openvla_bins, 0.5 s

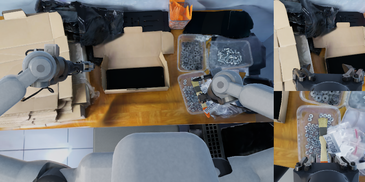R 289 41 1186, -2 21 98, 97 -23 7, 34. L -205 -101 1074, 27 -14 95, 96 4 -26, 88. Camera 1241, 0 -21 -98

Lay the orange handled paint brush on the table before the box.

132 130 130 127 130 127 97 125 128 125 130 130 129 255
